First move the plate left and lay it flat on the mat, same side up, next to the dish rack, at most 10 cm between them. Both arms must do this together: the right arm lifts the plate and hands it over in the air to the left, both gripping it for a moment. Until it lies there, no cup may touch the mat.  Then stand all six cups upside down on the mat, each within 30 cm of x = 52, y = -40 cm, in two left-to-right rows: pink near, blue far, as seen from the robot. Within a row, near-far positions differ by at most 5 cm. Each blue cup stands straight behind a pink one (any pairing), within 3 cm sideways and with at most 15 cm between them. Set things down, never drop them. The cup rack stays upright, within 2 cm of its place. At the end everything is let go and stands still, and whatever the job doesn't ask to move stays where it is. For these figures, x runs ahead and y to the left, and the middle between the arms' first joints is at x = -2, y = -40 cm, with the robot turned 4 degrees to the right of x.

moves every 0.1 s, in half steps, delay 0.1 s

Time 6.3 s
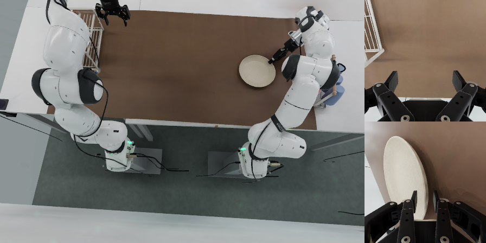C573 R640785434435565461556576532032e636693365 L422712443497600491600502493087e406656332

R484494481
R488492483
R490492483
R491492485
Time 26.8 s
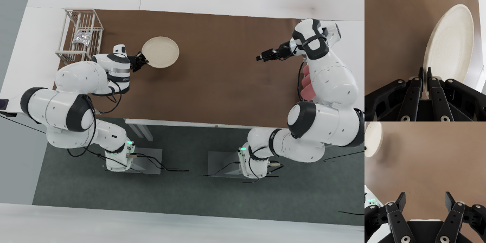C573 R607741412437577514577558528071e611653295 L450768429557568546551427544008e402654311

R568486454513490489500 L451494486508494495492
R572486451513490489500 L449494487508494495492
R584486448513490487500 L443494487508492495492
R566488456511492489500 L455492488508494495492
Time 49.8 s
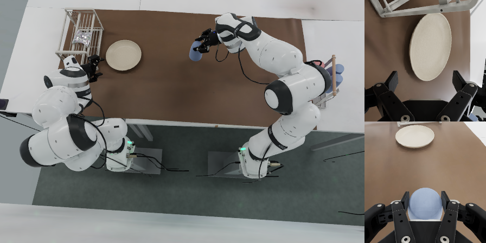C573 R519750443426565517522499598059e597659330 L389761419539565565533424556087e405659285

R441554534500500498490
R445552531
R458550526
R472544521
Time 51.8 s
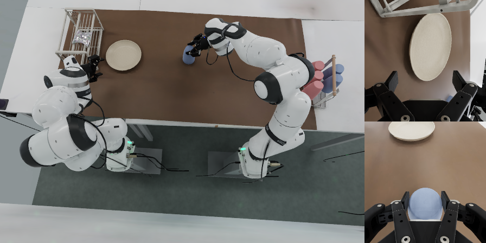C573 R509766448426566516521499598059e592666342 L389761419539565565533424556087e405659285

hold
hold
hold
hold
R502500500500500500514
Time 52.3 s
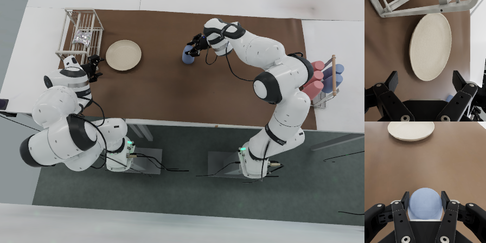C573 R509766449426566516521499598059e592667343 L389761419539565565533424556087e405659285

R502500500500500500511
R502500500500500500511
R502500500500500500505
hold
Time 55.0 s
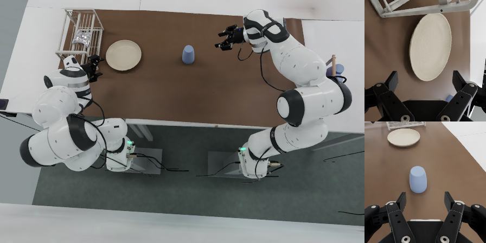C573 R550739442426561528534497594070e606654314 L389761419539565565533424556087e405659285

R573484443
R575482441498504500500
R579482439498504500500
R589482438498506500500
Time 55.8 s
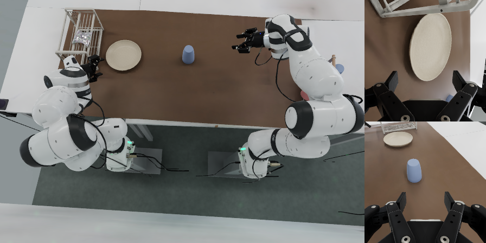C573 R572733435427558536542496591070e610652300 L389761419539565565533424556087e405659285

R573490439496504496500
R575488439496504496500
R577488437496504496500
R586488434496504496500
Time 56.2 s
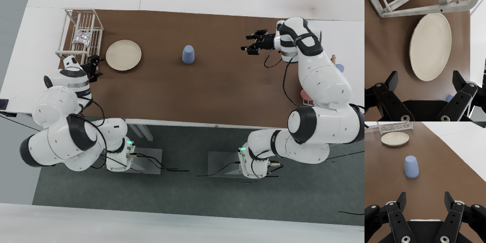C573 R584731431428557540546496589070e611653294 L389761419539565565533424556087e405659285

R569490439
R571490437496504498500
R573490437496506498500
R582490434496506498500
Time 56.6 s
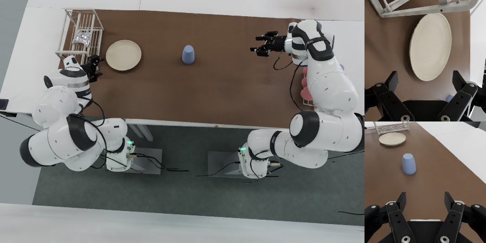C573 R595728427429556543550496587070e612653289 L389761419539565565533424556087e405659285

R567494440496504498500
R569494437496504498500
R571496437496504496500
R580494434496504496500
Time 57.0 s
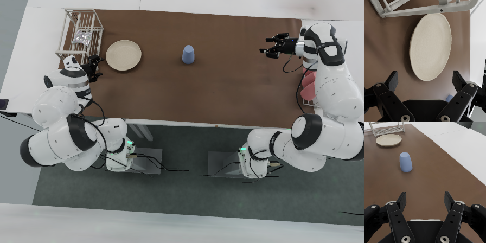C573 R606725423430554547554496584070e612654285 L389761419539565565533424556087e405659285

R563496440496502496500
R565496440496504498500
R571498439496504498500
R580498434496504498500
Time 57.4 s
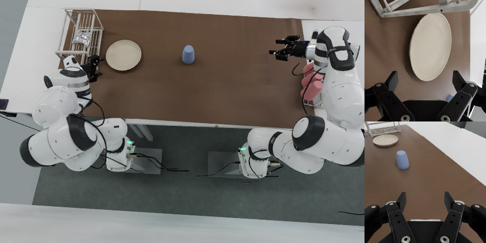C573 R617724419432553551557496582070e613654282 L389761419539565565533424556087e405659285

R563500442496502498500
R565496442494504499500
R569496443494504497500
R579496441494504497500
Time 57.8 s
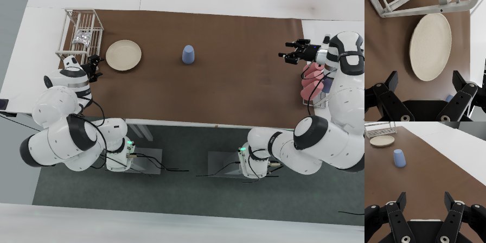C573 R628723415433552554561496579070e613655280 L389761419539565565533424556087e405659285

R564496448494502499500
R566500448494502499500
R571504447494502499500
R581506444494504499500
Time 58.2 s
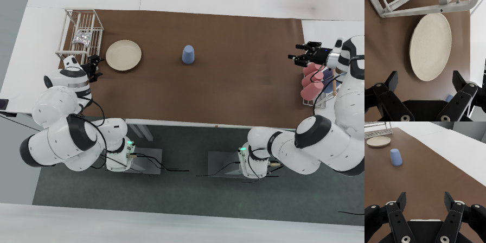C573 R639721411435550557564496576070e614655279 L389761419539565565533424556087e405659285

R566510452492502497500
R570514451492502497500
R574518453490502497500
R586520450490502499500
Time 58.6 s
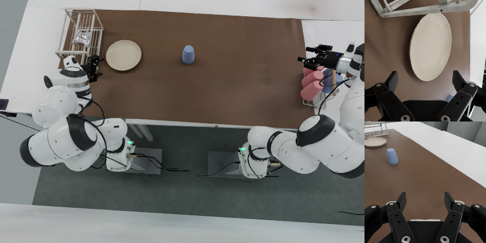C573 R650720406438548561568494573070e614655279 L389761419539565565533424556087e405659285

R568520456490500499500
R572522455488500499500
R574522455488502499500
R586522452488502499500
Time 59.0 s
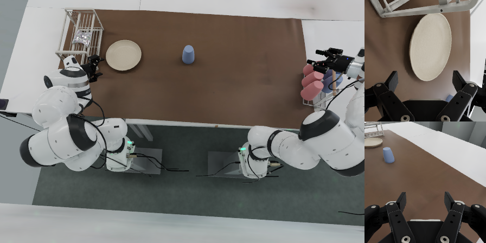C573 R661720402439547564570494571070e616655282 L389761419539565565533424556087e405659285

R568522456488500499500
R570522453488500499500
R572524453488500501500
R582522450490502501500
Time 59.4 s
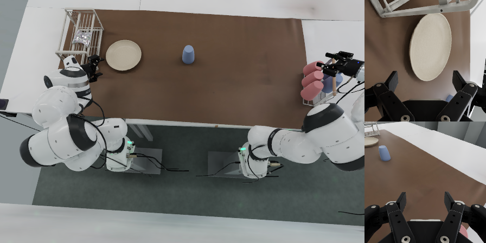C573 R673720399441547566573495568070e619654286 L389761419539565565533424556087e405659285

R566522456490502501500
R568520458490502503500
R571518461492502503500
R583516460492504505500
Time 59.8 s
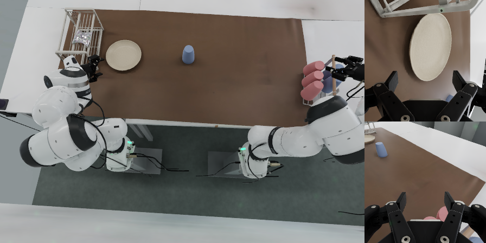C573 R684722393443548567575495566070e622654292 L389761419539565565533424556087e405659285

R567514468494504505500
R571516467493504507500
R573516467495504507500
R585514462495506507500
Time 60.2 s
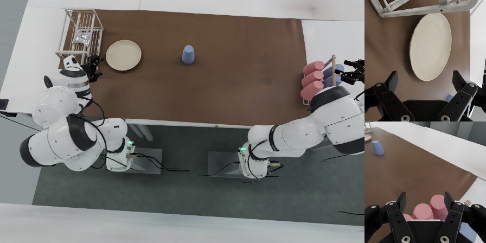C573 R695722389445547569577495564070e626654300 L389761419539565565533424556087e405659285

R569516468495504507500
R571520467493504507500
R575522467493504507500
R585524462493506507500
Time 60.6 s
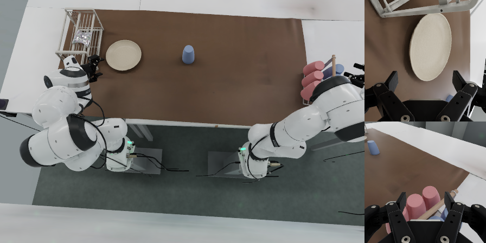C573 R706723386448546572579495561070e631656310 L389761419539565565533424556087e405659285

R567522466493504507500
R548550476493502507500
R529574487495500507500
R519586492495500509500
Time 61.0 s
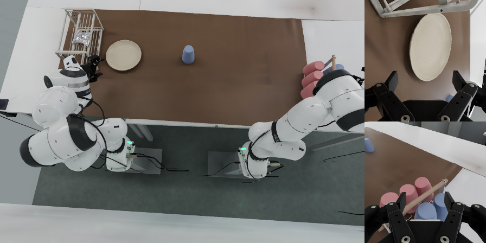C573 R716726383450546573581495558070e637660319 L389761419539565565533424556087e405659285

R509570493495500509500
R501562494497500508500
R493552495497500508500
R489546495499500508500
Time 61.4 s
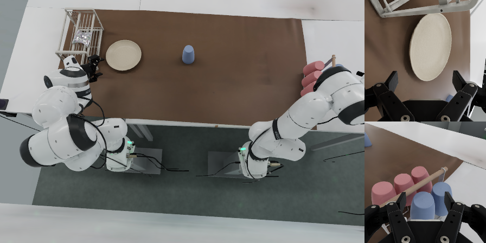C573 R718737384450547572581496558070e641664325 L389761419539565565533424556087e405659285

R489542495499500508500
R491538495499502508500
R493534495499502506500
R493530495499504506500
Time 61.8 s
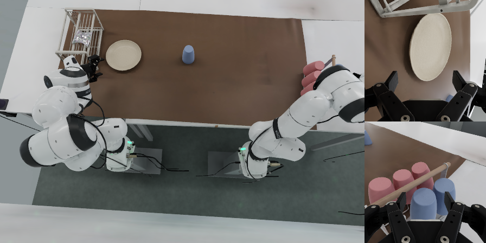C573 R717742384449547572580497559070e643665327 L389761419539565565533424556087e405659285

R493528495499504506500
R493528493499504506500
R493528493499502506500
R495524492499502506500
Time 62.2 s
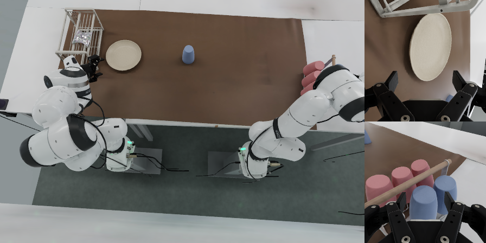C573 R717745385449547572581497559070e643666328 L389761419539565565533424556087e405659285

R495520492497502506500
R497516492497502506500
R497512492497504506500
R497510490499504506500
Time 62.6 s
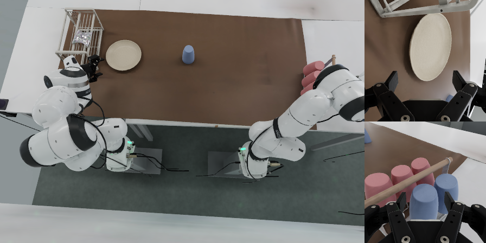C573 R717747385449547572580497559070e644666328 L389761419539565565533424556087e405659285

R497508490499504506500
R497508492499502506500
R497504494
R496502498
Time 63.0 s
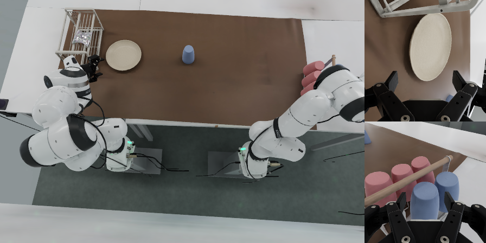C573 R717748384449546573581498559070e644666328 L389761419539565565533424556087e405659285

R496500498
R496498500
hold
hold
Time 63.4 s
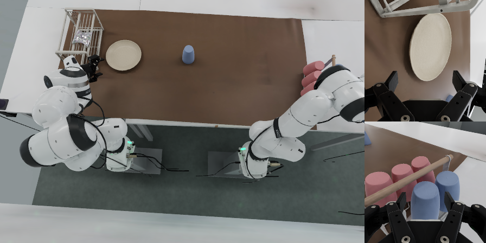C573 R717748384448545573581499558070e645667328 L389761419539565565533424556087e405659285

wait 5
R487504511
R478510524
R478512524
R476516528
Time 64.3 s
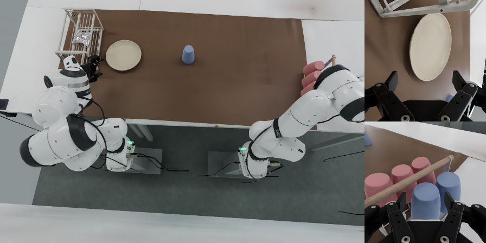C573 R715749386448545572581500559070e644667328 L389761419539565565533424556087e405659285

R478516526
R480514522
R485508515
R487506515502506498500
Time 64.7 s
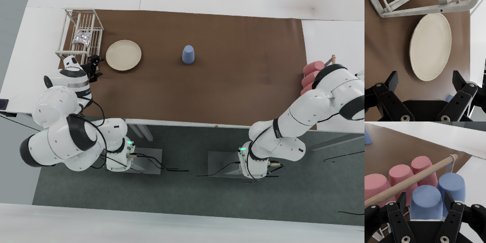C573 R713752389446546571580501560070e643667330 L389761419539565565533424556087e405659285

R487504515502506498500
R486502517504506500500
R486502519504506500500
R486502519504506500500
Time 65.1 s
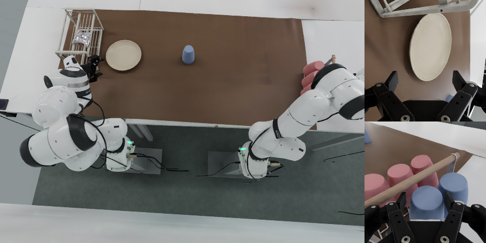C573 R711753390447547570580501560070e643666330 L389761419539565565533424556087e405659285

R490500517504506500500
R493498515504506500500
R495494512504506500500
R497494510504506500500
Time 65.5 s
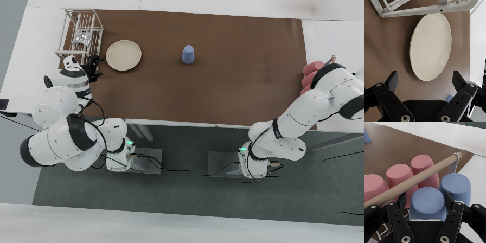C573 R710754391447547570580501560070e642666330 L389761419539565565533424556087e405659285

R497494510504506500500
R497494508504506500500
R497494508504506500500
R499494506
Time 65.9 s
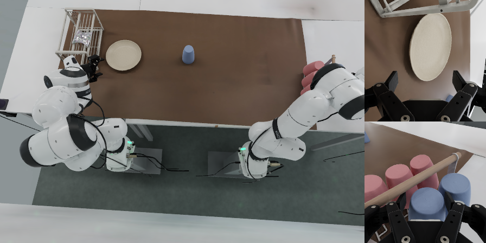C573 R710754392448547571581501559070e641666329 L389761419539565565533424556087e405659285

R498494504
R498494504
R500496502
R500496502
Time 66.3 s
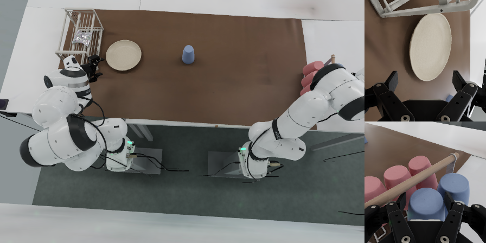C573 R710754392449547572582500558070e641665328 L389761419539565565533424556087e405659285

hold
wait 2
R502498500500498500460
R502498500500498500460
R502498500500498500460
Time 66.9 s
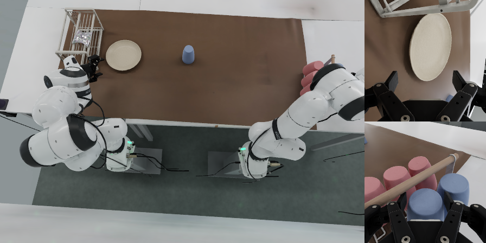C573 R710753393449546573582500557064e641665328 L389761419539565565533424556087e405659285

R500500498500498500460
R502500498500498500460
R502500498500498500460
hold
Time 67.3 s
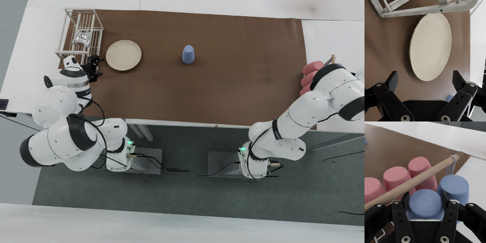C573 R710753393449546573582500557059e641665328 L389761419539565565533424556087e405659285

hold
hold
hold
R502504498
R502504496
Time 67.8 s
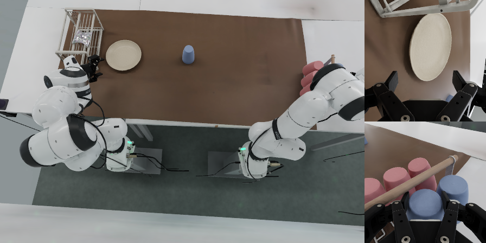C573 R710753393449546573582500558059e641665328 L389761419539565565533424556087e405659285

R511488493
R521474490
R525450488500500502490
R527432485
R521416486502500504490
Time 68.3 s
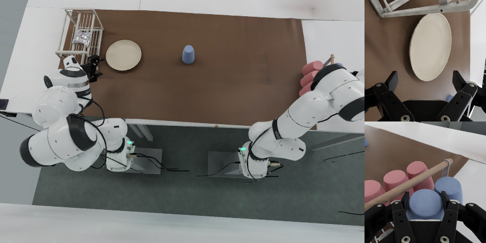C573 R712748392448545573581499558059e641665328 L389761419539565565533424556087e405659285

R513406487
R507396485502500504490
R501386486502500504490
R497378486
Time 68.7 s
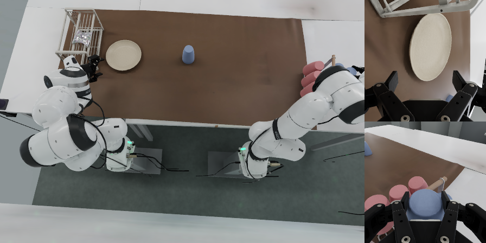C573 R715733392447542574581500558059e641663325 L389761419539565565533424556087e405659285

R497376486
R495416486
R495458486
R495496486
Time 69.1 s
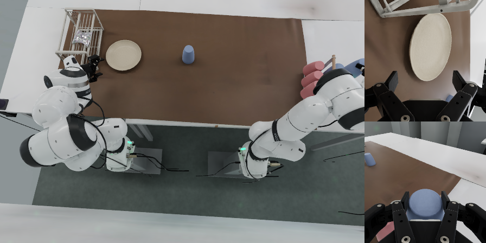C573 R715714392447539575581499558059e638661320 L389761419539565565533424556087e405659285

R495514488
R495520490
R497518490
R497514494
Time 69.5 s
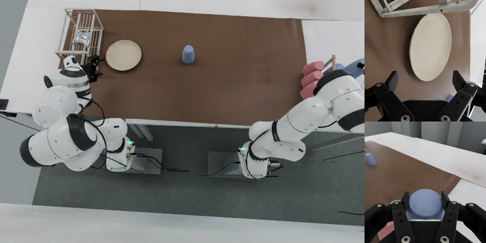C573 R715713391446540574581499559059e638660319 L389761419539565565533424556087e405659285

R500510496
R500506500
hold
hold
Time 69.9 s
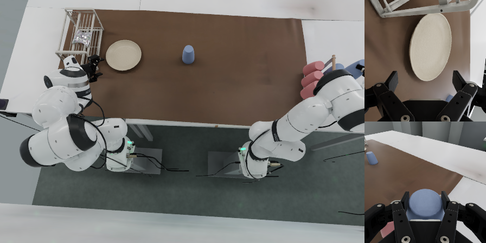C573 R714715390446541573581501559059e638660319 L389761419539565565533424556087e405659285

hold
hold
R498496498
R498496498
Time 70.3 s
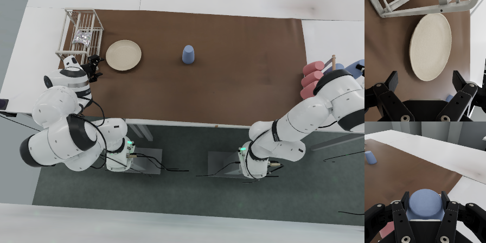C573 R715715390447542574581500559059e638660319 L389761419539565565533424556087e405659285

R498496498
hold
hold
hold
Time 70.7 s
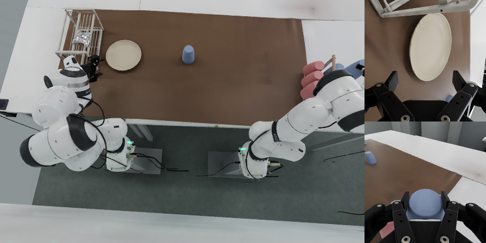C573 R714715390447541574581500558059e637660318 L389761419539565565533424556087e405659285

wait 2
R473502511500494500490
R444500519500486500490
R436498522502484500490
R422498525502482500490
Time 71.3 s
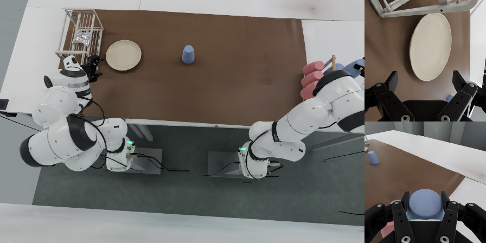C573 R710715391444541572579501561059e636659317 L389761419539565565533424556087e405659285

R414500526504480500490
R406504529504478500490
R428504521504484498490
R428508521504482498490
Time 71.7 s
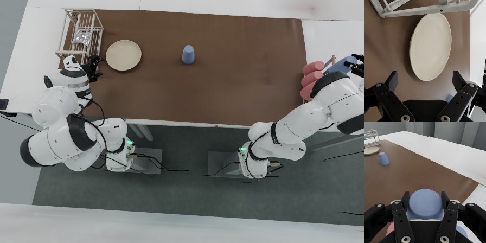C573 R698715395436541566573502569059e633658315 L389761419539565565533424556087e405659285

R424510521504482498490
R414514524506478497490
R432514520506482497490
R430516521506482497490
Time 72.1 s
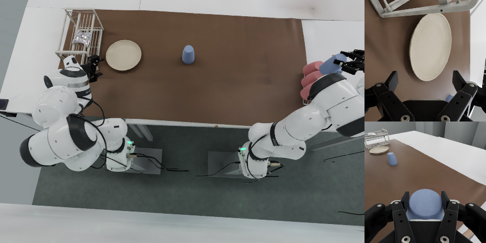C573 R687716399430541559566503575059e630656313 L389761419539565565533424556087e405659285

R425518519506482497490
R418520522506478497490
R433516516506484497490
R431518518506482497490
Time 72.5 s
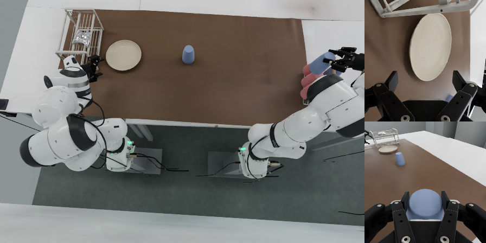C573 R675718403425540552558502581059e628656312 L389761419539565565533424556087e405659285

R429520519506482497490
R420522521506478499490
R435520516504484500490
R433520518504482498490
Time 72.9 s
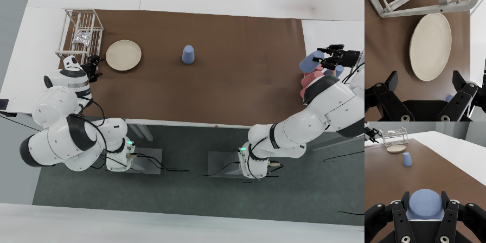C573 R664721406420540545550502587059e626655312 L389761419539565565533424556087e405659285

R431520518506482497490
R422522521506480499490
R437518516506484499490
R435520518504482500490
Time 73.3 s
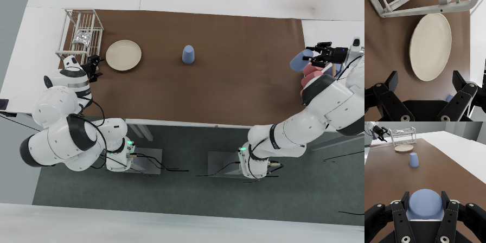C573 R653723409416540537542502591059e625655312 L389761419539565565533424556087e405659285

R433522518506482499490
R424524521506478499490
R439520518506484499490
R438522520504482500490
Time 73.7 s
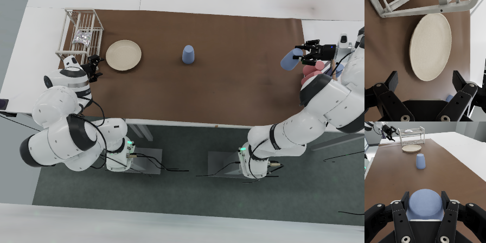C573 R641726413413540529533502595059e623655314 L389761419539565565533424556087e405659285

R436524522504482500490
R426526525504480500490
R444526521504484500490
R442528525504482502490
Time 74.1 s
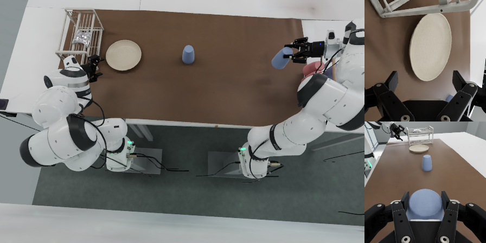C573 R630727415411540521524502597059e622655315 L389761419539565565533424556087e405659285

R440530528504480502490
R431534532504478502490
R447530531504484502490
R445530535504484504490
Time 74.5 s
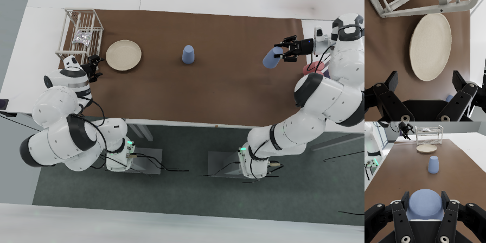C573 R619730417409540512514501599059e620655318 L389761419539565565533424556087e405659285

R441528540504482504490
R432528544505480506490
R448524543505484506490
R444526549505484506490
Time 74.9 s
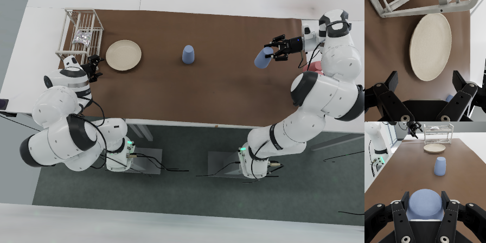C573 R608733419409541503504502600059e619656321 L389761419539565565533424556087e405659285

R440526552507484505490
R429526557507482507490
R442520551505486508490
R439522554505486510490
